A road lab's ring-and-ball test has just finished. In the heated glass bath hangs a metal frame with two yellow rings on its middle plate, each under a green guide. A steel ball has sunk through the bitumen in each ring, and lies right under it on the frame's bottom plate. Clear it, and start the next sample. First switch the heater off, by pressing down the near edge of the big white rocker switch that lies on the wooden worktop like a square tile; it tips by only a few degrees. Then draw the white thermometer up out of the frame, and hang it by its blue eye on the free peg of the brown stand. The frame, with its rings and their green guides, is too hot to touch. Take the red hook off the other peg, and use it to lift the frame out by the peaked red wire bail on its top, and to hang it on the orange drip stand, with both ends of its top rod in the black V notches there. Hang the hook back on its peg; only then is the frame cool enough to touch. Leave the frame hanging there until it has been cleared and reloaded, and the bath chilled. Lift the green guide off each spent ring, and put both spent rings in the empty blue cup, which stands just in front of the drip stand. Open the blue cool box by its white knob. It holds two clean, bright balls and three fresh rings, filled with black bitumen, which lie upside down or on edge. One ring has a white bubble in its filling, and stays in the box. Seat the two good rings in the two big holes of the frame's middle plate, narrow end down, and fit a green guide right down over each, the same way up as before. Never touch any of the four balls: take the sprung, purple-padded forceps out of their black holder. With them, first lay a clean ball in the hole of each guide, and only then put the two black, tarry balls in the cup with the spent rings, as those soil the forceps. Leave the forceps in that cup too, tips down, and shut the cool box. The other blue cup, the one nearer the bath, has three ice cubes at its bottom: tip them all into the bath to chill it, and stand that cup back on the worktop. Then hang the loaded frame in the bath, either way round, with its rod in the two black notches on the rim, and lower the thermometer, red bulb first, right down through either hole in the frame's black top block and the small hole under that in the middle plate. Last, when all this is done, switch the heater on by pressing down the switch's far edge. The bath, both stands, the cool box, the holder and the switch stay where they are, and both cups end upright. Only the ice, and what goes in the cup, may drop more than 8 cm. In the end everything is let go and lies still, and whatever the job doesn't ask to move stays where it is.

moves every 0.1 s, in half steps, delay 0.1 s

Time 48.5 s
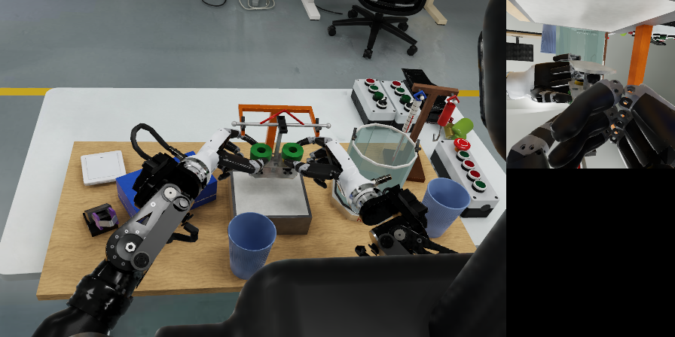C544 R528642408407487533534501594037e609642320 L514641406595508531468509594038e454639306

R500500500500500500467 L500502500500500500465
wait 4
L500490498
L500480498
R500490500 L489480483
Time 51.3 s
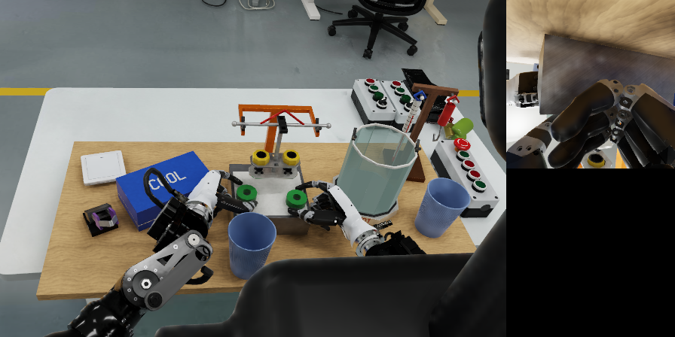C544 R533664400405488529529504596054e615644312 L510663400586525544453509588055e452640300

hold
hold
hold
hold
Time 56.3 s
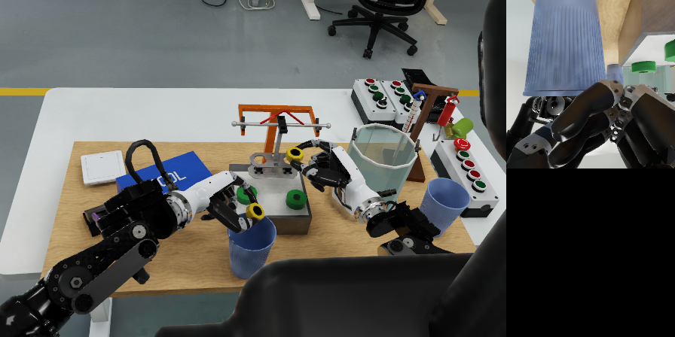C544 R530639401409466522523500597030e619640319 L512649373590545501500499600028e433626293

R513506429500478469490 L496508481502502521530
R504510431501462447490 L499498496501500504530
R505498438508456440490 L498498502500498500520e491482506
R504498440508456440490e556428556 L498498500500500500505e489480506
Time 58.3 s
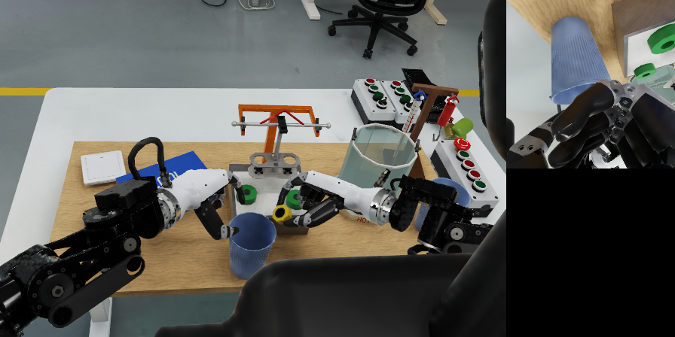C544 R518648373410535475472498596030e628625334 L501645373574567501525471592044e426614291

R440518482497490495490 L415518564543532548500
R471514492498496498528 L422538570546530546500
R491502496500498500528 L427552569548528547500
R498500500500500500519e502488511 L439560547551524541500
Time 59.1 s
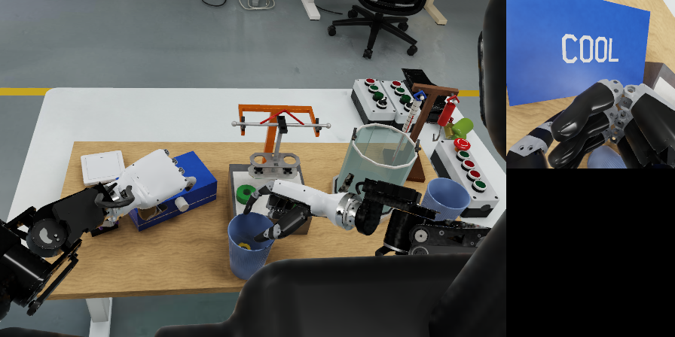C544 R511650371411536471468499595049e620625339 L477663393535587535572451549044e428616296

L504512501e500496508
Le497490505
hold
hold
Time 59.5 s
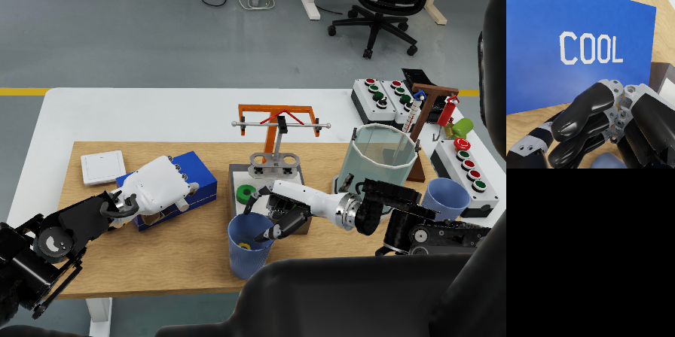C544 R511650370411536471468499595049e620625339 L478665392535587535572451549044e429617297

hold
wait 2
L505514507500500500493
L512528513500500500493
L518532514
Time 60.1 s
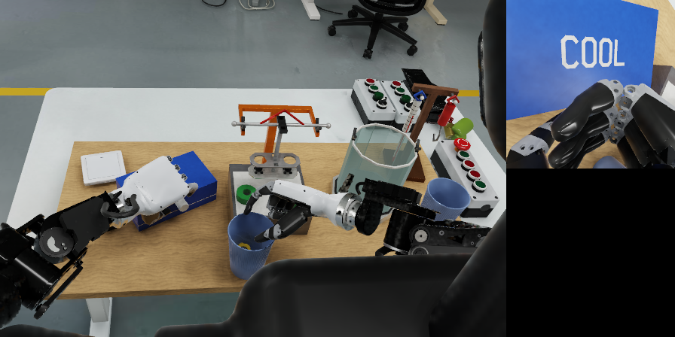C544 R511650371411536471468499595049e620625339 L478667394535587535572451549038e429617298

L516530513e515506528
L511516508500502500474e506496520
L505502505500502502474
L502496502500500500494
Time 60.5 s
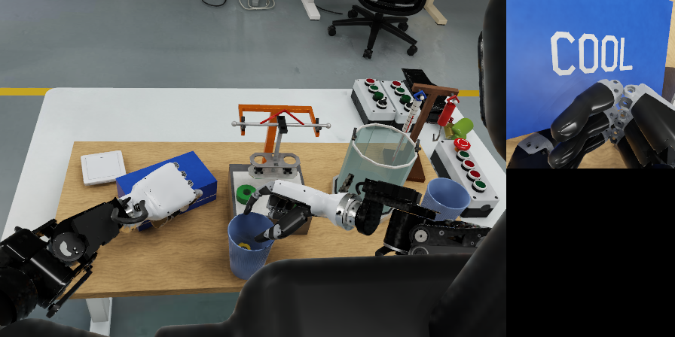C544 R511650371411536471468499595049e620625339 L480671396535587535573452549011e432619302

hold
hold
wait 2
L499484504496498489500
L498470508490498478500
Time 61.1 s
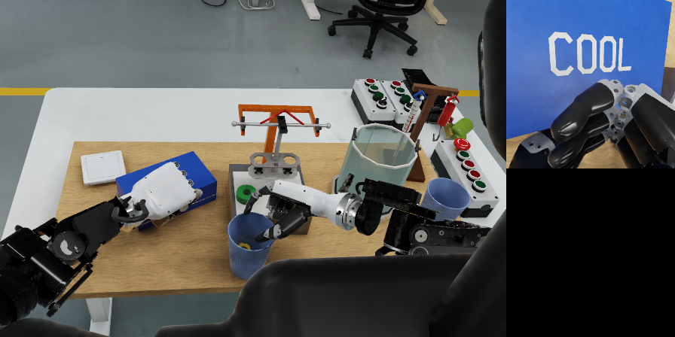C544 R511650370411536471468499595049e620625339 L480670396537586533570450551011e432619302

L493454515484494466500
L487442522482490458500
L481442531480484457500
L478446536476482456500
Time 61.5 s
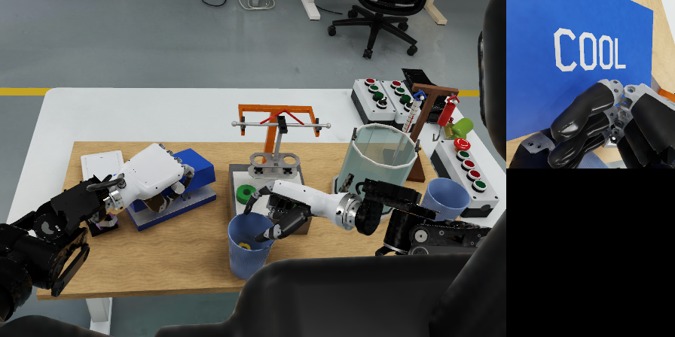C544 R511650370411536471468499595049e620625339 L479661399557578526553441561011e432618303

L475452540474478458500
L473456543473474462500
L470466547470472465500
L467470550468470467500
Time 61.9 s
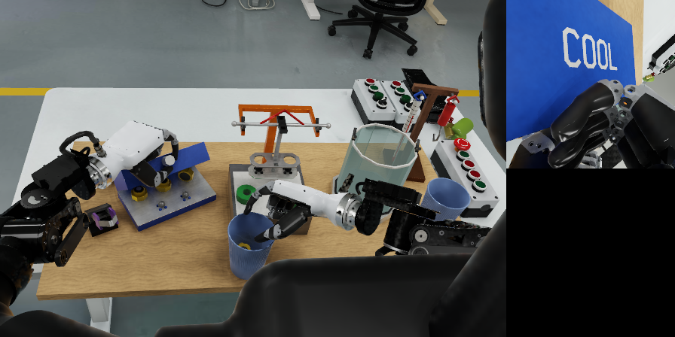C544 R511650370411536471468499595049e620625339 L473651408576561523518446582011e433618307

L464478554465468470500
L462484556463468472500
L460492555460466475500
L460498557457466481500
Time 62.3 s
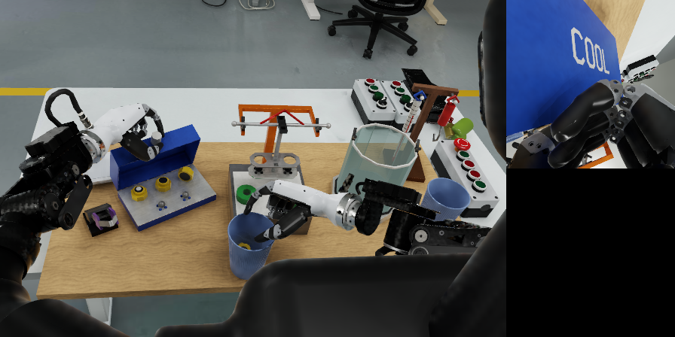C544 R511650370411536471468499595049e620625339 L466648420582551526487471595011e437615313

L466502548462472486500
L471504541467478489500
L483502523483488494532
L492498509498496500532
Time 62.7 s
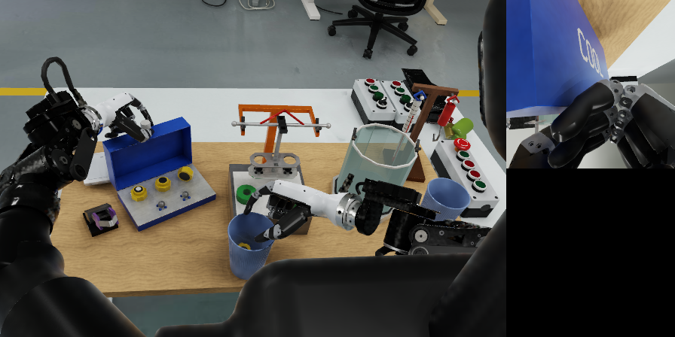C544 R511650370411536471468499595049e620625339 L461649427582550527471495596023e442612322

L498500502500500500516
L498502500500500500505
hold
hold
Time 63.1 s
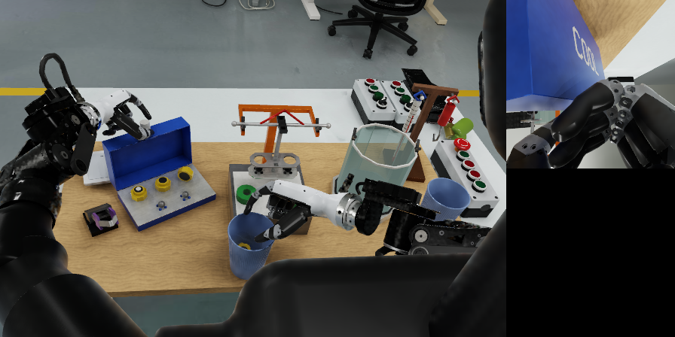C544 R511650370411536471468499595049e620625339 L460648428582550528471495596037e442611322

hold
hold
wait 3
R507476506506498499491 L491496496
R514454509512496500491 L479490492
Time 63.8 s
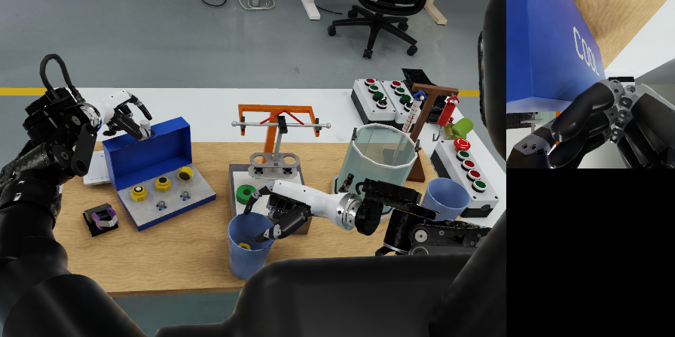C544 R511649370412537470468498595049e623623339 L460649427582550527471495596037e442611322

R544430525541486500500 L470476486500500502492
R570422537564476499500 L469466483501502506492
R586420546570476498500 L508452481506520522500
R590422549572476496500 L548444477507536536500
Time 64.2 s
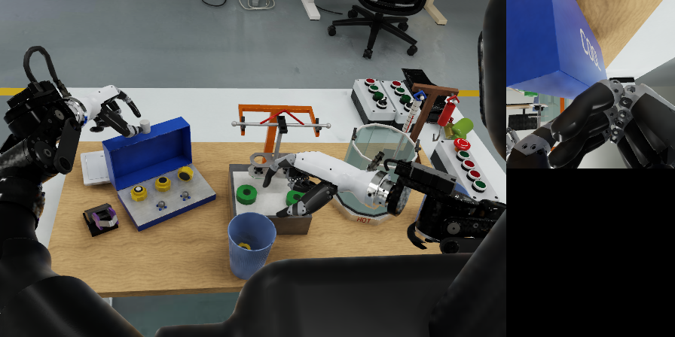C544 R522632376416546473454462580046e633615339 L456643423579557523477492597034e438608319

R575438542558482498500 L572452476517540546500
R560456537539490498500 L573468474526538554500
R532480521519496498500 L568510469533530556500
R512496511507502497500 L559540471540522555500
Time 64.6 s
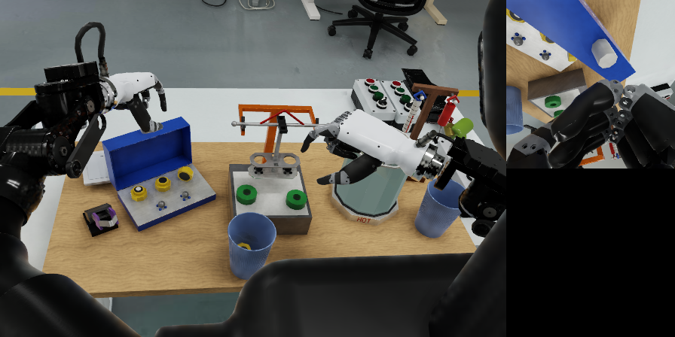C544 R533622382418554480446441560046e644607335 L470637419557580519510471595034e435606317

L551574470533512560500
L548580475530504563500
L546580483515500564500
L541576490505496566500
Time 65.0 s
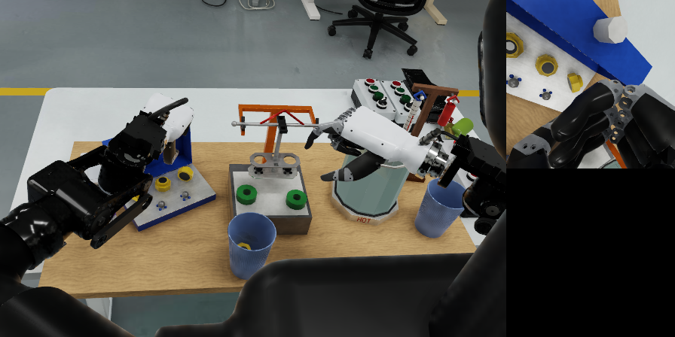C544 R533622382418555481446440560046e644606335 L478653415514593534530463588034e437610316

L534554505490496567500
L528542512477494565500
L520520522475492562500
L520520520471492559500
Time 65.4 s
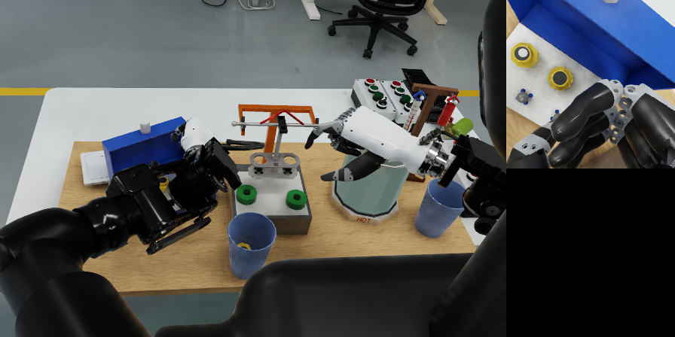C544 R533622382418555481446440560046e644606335 L481664416466592520537493593034e451612328

L510518518479494543500
L503518515489498524500
L496510507494498511500
Le511488508
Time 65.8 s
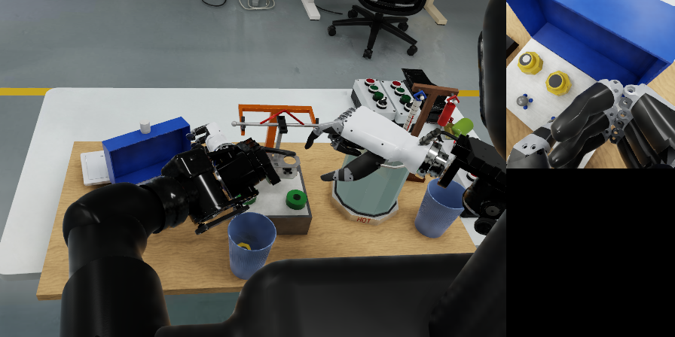C544 R533622382419555481446440560046e644606335 L481668418446584509533512594034e465610336

L502496502
L499494504
L500496502
hold
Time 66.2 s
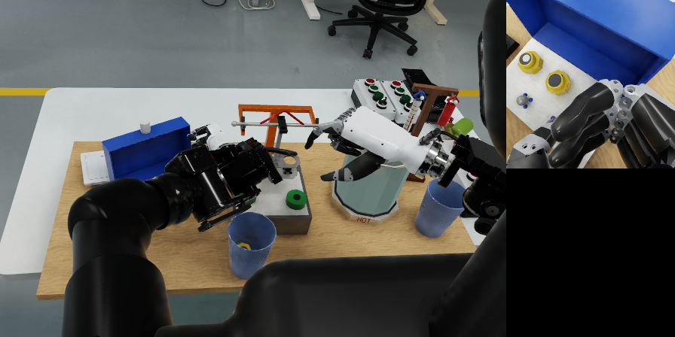C544 R533622382419555481446440560046e644606335 L481668419446584508533512594034e465609336

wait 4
L489514502500500500494
L481528504502500500494
L482526500
L491516496
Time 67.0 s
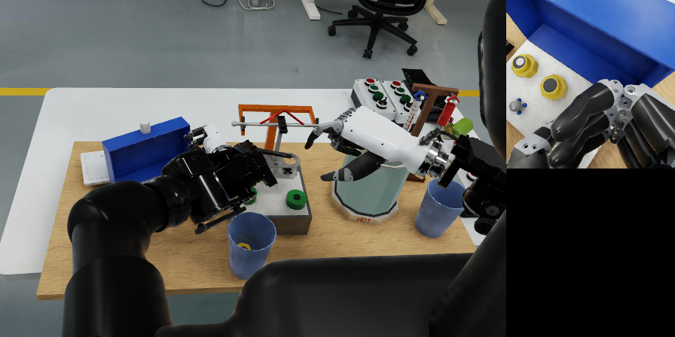C544 R533622382419555481446440560046e644606335 L479671419446584509533511594029e465610336

L496506499498500500473
L498506500498500502473e502492502
L498504500500500502485
L500502498500500500485
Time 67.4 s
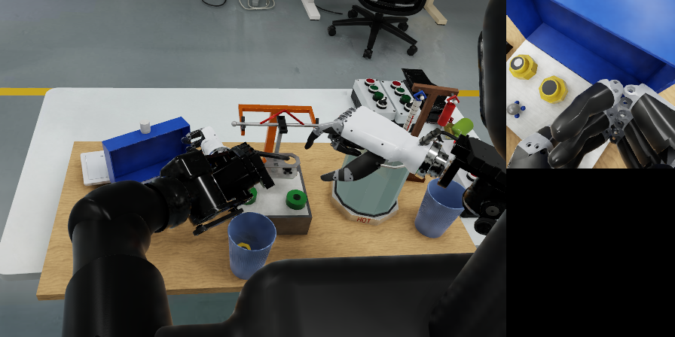C544 R533622382419555481446440560046e644606335 L479672419445583509533511594018e466610336

L500502498498500500485
L498504498
hold
hold
